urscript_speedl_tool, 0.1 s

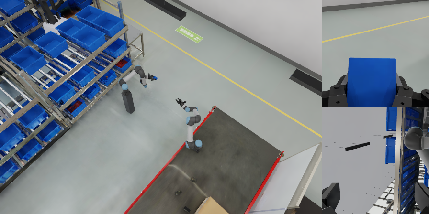R 322 3160 1900, -70 -42 57, -33 91 26, 85. L -85 3427 2560, 94 32 13, 16 -6 -99, 43. Camera 3416, 1 88 48, 100 -1 0

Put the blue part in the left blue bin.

speedl(in_tool([0.000, 0.000, 0.000, 0.00, 0.00, 0.00]), a=5) # right
rq_move(0) # right
speedl(in_tool([-0.023, -0.077, -0.035, 0.12, -0.02, -0.05]), a=5) # left
rq_move(244) # left
